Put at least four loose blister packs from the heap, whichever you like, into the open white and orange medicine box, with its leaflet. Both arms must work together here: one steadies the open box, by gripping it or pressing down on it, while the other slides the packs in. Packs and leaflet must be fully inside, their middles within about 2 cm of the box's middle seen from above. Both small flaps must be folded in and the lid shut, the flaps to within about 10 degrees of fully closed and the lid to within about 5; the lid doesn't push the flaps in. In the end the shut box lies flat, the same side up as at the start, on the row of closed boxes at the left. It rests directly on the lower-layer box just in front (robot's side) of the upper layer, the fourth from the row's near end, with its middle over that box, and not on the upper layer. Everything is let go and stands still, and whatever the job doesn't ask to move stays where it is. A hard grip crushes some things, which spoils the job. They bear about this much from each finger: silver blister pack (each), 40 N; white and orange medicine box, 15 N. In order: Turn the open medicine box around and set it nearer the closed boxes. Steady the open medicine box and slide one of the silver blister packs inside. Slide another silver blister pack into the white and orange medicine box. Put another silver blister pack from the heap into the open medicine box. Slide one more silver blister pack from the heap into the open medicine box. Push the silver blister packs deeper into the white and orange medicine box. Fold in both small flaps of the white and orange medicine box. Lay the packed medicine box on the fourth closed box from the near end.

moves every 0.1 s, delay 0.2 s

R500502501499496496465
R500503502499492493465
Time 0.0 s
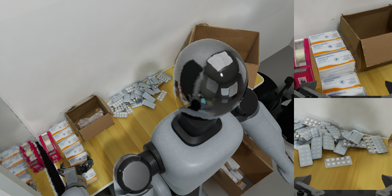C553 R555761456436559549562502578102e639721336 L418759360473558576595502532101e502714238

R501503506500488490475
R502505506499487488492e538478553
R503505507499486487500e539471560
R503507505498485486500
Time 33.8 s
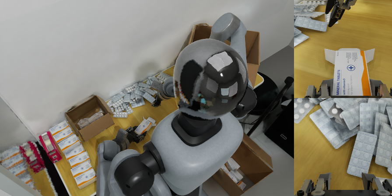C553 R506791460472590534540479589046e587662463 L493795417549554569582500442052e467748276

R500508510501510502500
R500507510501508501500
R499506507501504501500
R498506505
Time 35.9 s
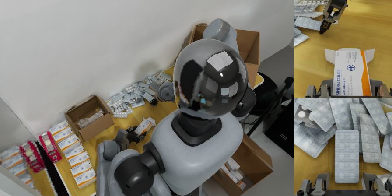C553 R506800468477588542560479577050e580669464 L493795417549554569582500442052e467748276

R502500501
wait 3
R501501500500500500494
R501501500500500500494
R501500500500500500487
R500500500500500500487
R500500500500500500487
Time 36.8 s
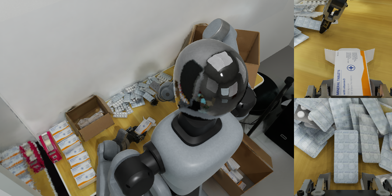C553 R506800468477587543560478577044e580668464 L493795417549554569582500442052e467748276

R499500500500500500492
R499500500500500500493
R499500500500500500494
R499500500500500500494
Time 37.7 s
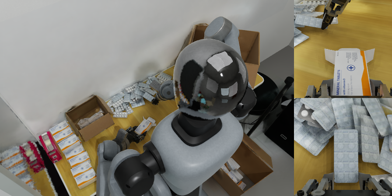C553 R507797467476588540555479581035e582665463 L493795417549554569582500442052e467748276

R504494492498483496500
R504495494498483497500
R504496492497483497500
R505496494498483496500
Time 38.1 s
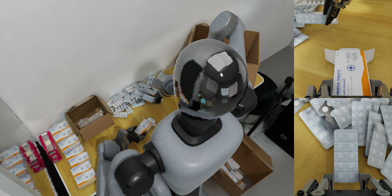C553 R507793463471591531532479592035e585657462 L493795417549554569582500442052e467748276

R503496495499483496500
R503496495498483497500
R503496495498483497500e499487497
R504497496499483496500
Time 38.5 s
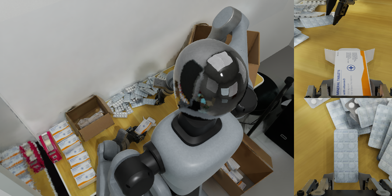C553 R508792458469593519506483598035e586651461 L493795417549554569582500442052e467748276

R502497495498482496500
R502498495498482496500
R502499497499483497500
R503500495499483497500
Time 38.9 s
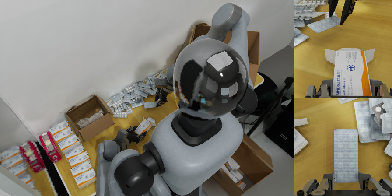C553 R510792455471595507479487597035e584646460 L493795417549554569582500442052e467748276

R503502495498483496500
R502502494498482496500
R502502496499482497500
R503502495498483497500e488499499
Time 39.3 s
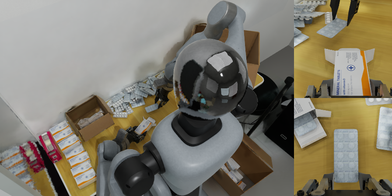C553 R511792451475597496454492588035e578643459 L493795417549554569582500442052e467748276

R503502495498484497500e489500500
R500502497499490498500
R500502496499491498500
R501502495499488498500
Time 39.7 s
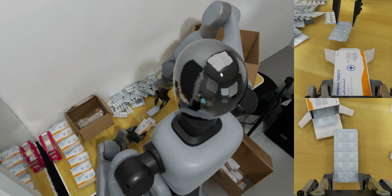C553 R512793448481598488434496575035e573641458 L493795417549554569582500442052e467748276

R501502496499489498500
R502502496499490498500
R502502495498489498500
R502502497499493498500
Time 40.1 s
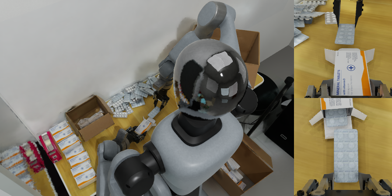C553 R513794446486598484424500564035e568641458 L493795417549554569582500442052e467748276

hold
hold
hold
hold
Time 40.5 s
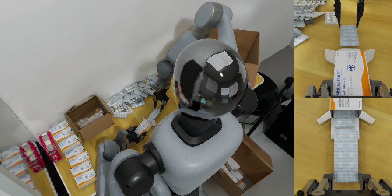C553 R513794445489598482419502558035e565641457 L493795417549554569582500442052e467748276

R497501496501500500500
R494502492502501500500
R489501483
R486500477
R483500474
R483500475
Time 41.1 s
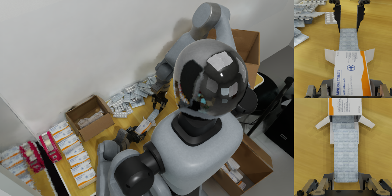C553 R511795442489598484420501559035e563642457 L493795417549554569582500442052e467748276

R488499482
R491499486e501507503
R491500486e502509504
R490500484
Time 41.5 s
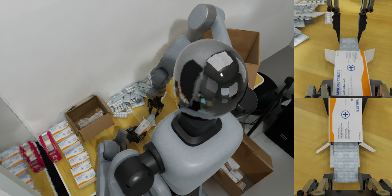C553 R506795435489598484419501559035e559643456 L493795417549554569582500442052e467748276

R492499488
R494501490
R495502492
R496503492e502510504
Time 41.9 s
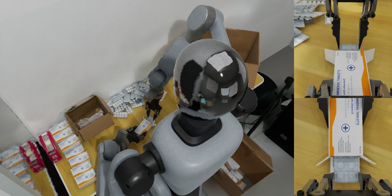C553 R503795430489598484419501559035e558645457 L493795417549554569582500442052e467748276

R495503493e503510504
R495502493
R495502495
R496501497
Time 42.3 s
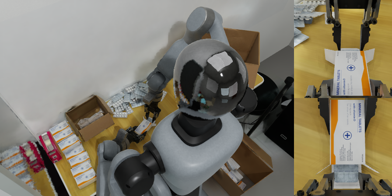C553 R502797428489598484419501559035e558648458 L493795417549554569582500442052e467748276

R497500498
R498499500
R498499500
R498499500
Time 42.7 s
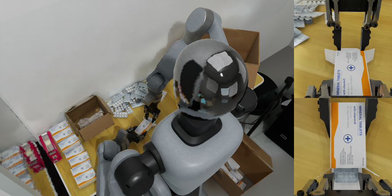C553 R501797427489598484419501559035e558649458 L493795417549554569582500442052e467748276

R498499499
hold
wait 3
R500500500500500500514
R500500500500500499512
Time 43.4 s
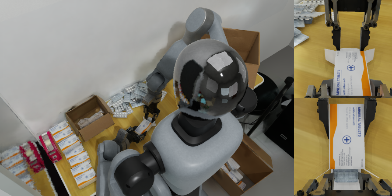C553 R501797427489598484419501559035e557649458 L493795417549554569582500442052e467748276

R500500500500500499508
hold
hold
hold
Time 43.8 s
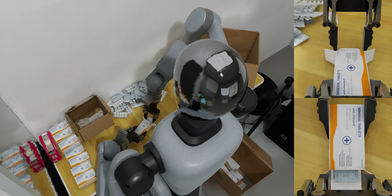C553 R500797427490598484419501559045e557648458 L493795417549554569582500442052e467748276

hold
R503491505
R505481509
R509481521
R514487528500499501500
R512493524
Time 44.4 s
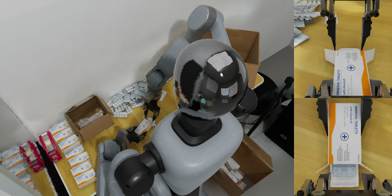C553 R501793429490598483419501559045e560645457 L493795417549554569582500442052e467748276

R511497526501499500500
R513501530
R515502538500499499500e518505504
R509502524e514506504
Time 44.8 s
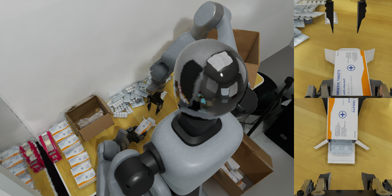C553 R506790439490598483417501556045e566642457 L493795417549554569582500442052e467748276

R507502523
R511502526499498501500
R515503537
R511503524
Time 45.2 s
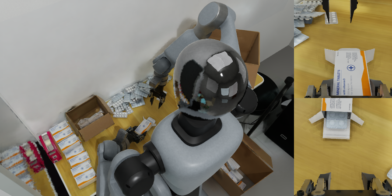C553 R510790450490598482416502554045e570643459 L493795417549554569582500442052e467748276

R510503523500499499500
R513503527
R516503537501499500500
R512503523
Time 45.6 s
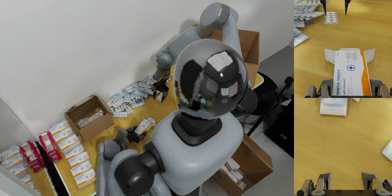C553 R514791460491598481415502552045e573645459 L493795417549554569582500442052e467748276

R511503523500500499500
R513503527499498499500
R515503534e509512504
R512503523e509510503
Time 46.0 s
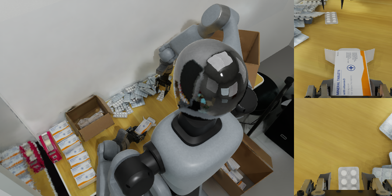C553 R518792471491598481413502550045e575647460 L493795417549554569582500442052e467748276

R506505517500500501500
R505507515
R507508515500499500500
R507506512
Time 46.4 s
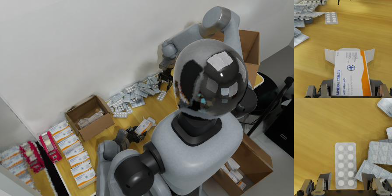C553 R522793480492598481413502549045e576650461 L493795417549554569582500442052e467748276

R505505509
R503506505
R503507502
R502507500
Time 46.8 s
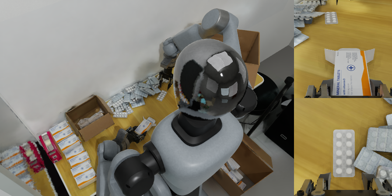C553 R524795485492598481412502548045e576653462 L493795417549554569582500442052e467748276

R500507500
R500508500
R500506500
R500503500
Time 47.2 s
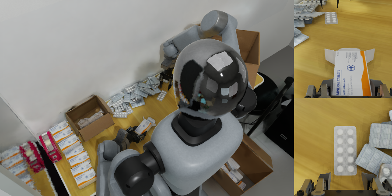C553 R525798485492598481413502549045e575655462 L493795417549554569582500442052e467748276

hold
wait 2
R499503498499499500505
R499505497499499500505
R499506497499500500500
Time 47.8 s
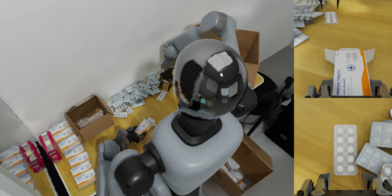C553 R525799485492598481412502548046e575656462 L493795417549554569582500442052e467748276

R499506498
R499506498
R500504498
R500503498
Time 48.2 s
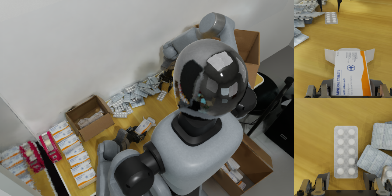C553 R524801485492598480412503548050e574658463 L493795417549554569582500442052e467748276

R501503498
R501503498
R502503497
R502503497
R502503498
R501502498
R501502498
R502503497
R502503497
R502502498
R502502498
R501503498
R501503498499500500494
R502503497499500500494
R503502497499500499487
R503503497499500499487
